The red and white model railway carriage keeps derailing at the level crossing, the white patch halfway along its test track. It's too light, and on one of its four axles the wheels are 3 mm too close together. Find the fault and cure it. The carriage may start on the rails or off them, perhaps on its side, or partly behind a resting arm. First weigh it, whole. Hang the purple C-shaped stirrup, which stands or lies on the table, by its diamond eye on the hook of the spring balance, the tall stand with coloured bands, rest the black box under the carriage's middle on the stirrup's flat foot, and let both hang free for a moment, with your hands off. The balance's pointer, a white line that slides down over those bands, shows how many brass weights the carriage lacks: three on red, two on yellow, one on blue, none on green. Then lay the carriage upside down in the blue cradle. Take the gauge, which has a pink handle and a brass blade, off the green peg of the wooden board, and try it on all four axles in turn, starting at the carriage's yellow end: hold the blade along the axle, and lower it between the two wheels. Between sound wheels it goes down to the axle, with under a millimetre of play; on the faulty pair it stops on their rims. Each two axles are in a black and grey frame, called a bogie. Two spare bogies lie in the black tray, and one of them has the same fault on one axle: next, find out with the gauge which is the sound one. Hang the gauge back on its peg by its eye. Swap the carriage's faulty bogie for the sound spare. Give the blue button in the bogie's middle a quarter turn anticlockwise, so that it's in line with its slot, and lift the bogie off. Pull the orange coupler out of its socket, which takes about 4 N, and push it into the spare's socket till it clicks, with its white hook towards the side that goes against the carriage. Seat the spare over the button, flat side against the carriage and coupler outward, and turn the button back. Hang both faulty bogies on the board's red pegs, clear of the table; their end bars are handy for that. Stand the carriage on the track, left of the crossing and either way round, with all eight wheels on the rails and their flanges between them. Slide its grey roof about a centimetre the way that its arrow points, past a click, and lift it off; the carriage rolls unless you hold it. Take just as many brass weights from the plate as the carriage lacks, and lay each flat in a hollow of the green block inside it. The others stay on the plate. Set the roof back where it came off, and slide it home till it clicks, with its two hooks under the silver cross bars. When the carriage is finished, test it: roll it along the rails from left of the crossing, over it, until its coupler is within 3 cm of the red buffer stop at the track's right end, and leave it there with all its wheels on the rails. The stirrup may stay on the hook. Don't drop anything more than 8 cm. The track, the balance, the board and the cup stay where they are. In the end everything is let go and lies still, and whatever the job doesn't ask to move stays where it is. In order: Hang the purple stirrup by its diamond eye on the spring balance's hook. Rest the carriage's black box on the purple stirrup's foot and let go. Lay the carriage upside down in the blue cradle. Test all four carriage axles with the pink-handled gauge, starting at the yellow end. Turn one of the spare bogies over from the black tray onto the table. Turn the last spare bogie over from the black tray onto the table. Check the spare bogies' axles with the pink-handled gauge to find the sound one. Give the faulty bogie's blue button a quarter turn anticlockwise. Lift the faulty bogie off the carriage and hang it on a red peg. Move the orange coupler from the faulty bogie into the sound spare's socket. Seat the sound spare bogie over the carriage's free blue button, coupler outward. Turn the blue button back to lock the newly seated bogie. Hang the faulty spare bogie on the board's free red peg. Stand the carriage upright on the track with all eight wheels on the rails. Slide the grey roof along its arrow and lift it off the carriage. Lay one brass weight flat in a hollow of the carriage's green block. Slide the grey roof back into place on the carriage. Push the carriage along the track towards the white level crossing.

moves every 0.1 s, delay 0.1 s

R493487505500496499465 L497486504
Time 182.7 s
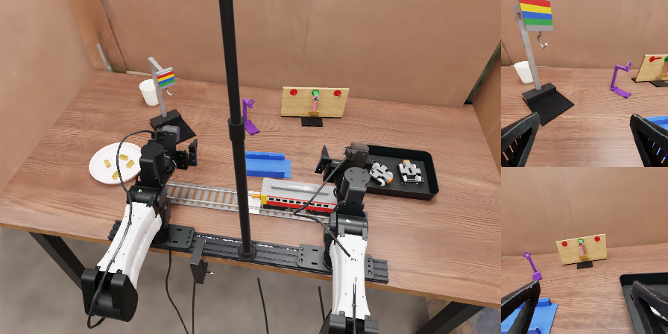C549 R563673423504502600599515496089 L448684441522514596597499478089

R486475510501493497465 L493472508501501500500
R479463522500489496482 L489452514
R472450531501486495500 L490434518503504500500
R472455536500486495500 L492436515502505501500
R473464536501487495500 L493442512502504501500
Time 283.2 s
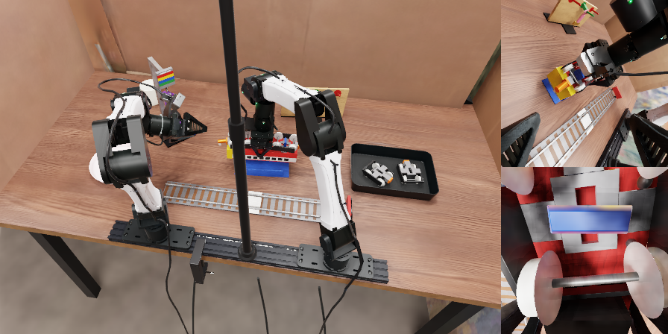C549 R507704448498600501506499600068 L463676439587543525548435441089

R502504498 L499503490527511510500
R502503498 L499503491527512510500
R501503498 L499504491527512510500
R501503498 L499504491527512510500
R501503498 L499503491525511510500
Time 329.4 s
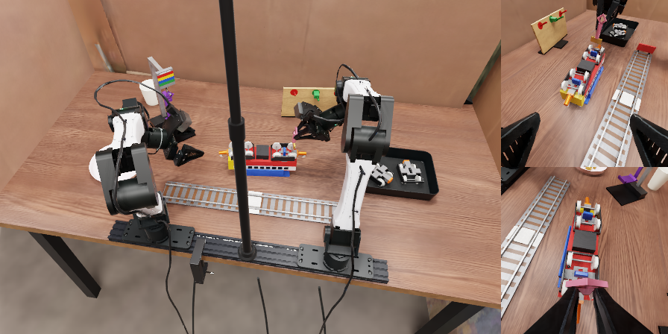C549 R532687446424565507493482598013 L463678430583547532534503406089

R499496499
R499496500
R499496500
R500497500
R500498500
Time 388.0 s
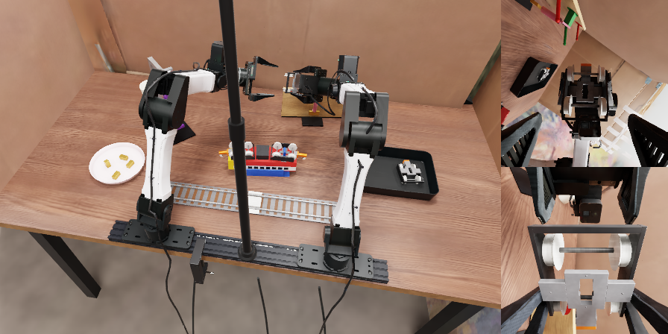C549 R532670492422528556509416554064 L521664486599515506510415552085

hold
hold
hold
L506502499
L512503499500502499500
L517503498
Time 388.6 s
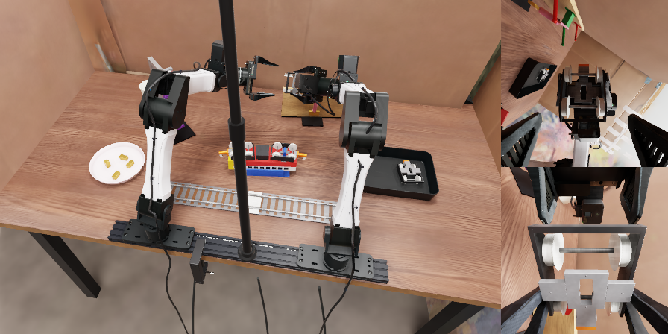C549 R532670492422528556509417554064 L523664487599514506509414551085

L518504498
L517503499
L515501500500500500500
L511501501
L509501501
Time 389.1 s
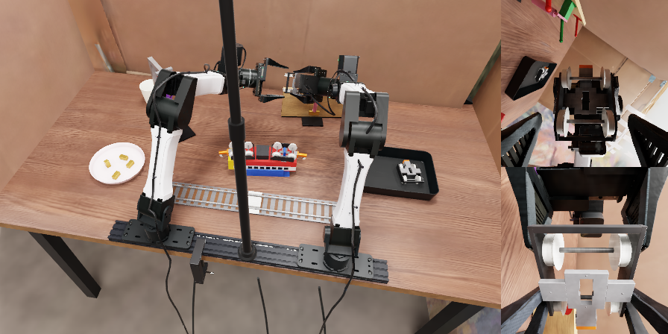C549 R532670492422528556509417554064 L530665486599514503510414551085

L508501502
L507502501
L507502501
L508502501
L506501502
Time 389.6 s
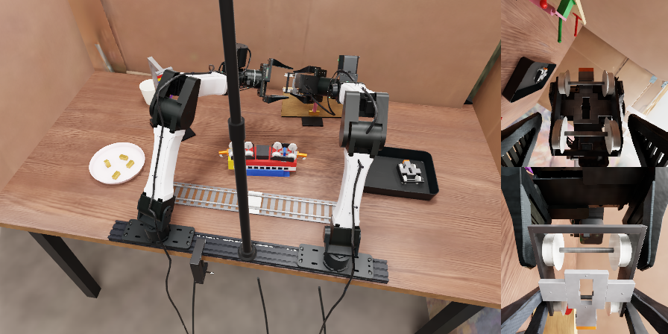C549 R532670492422528556509417554064 L533666486599514504510414551085

L503500501
hold
hold
L499498501
L499499501500500500460
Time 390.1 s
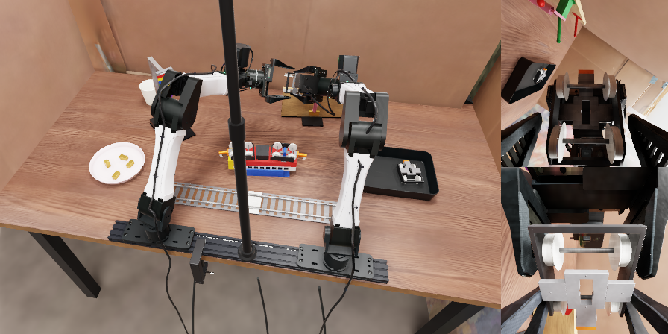C549 R532670492422528556509417554064 L535666486599514504510414551085

L499499500500500500460
L499500500500500500460
L499500500500500500460
L499500500500500500460
hold
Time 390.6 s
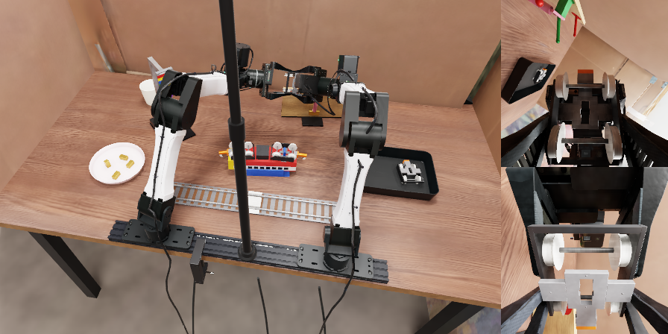C549 R532670492422528556509416554064 L535666486599514504510414551064

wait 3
R500501500501500500521
R500501500501500500521
R500501500500500500518
R500502499
hold
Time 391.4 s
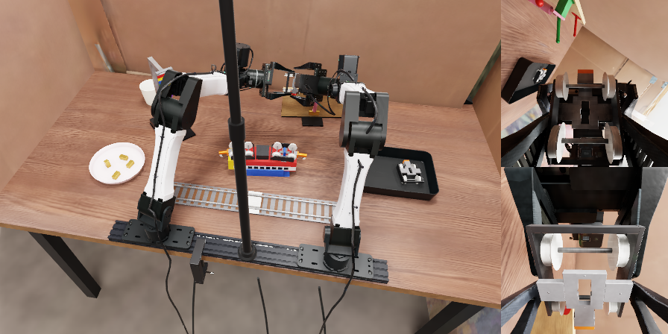C549 R532669493422528556509416554084 L535666486599514504510414551064

R500502500
R511498491500501500500
R522493482500502500500
R523492480
R529485476
R531481472503501499500
R535488470498506499500
R539495473493512500500
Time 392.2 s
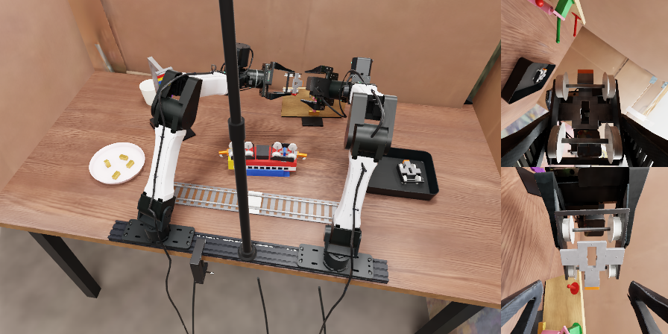C549 R544669485424530558511419558084 L535666486599514504510414551064

R527498481494510500500
R526503483491513500500
R529509483487516500500
R533511480484520501500 L498493498505499504490
R538510481484522500500 L495487497509498508490
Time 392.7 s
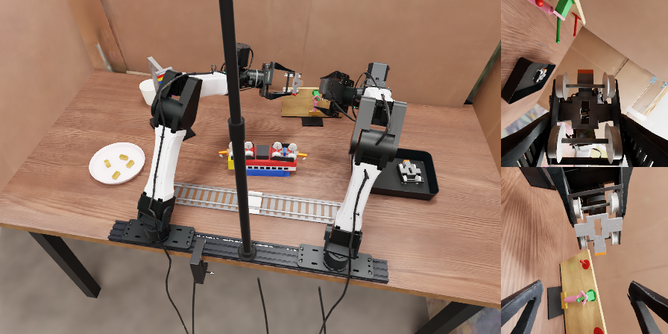C549 R555671479433539564521428566084 L534668486599516503512416553064

R539511481483523501500 L493489501514496513490
R538513481482523501500 L493483505522495515490
R539507483484523500500 L493483507525495517490
R541501486486523499500 L494489508525496518490
R541501485486523499500 L495494509524496519490
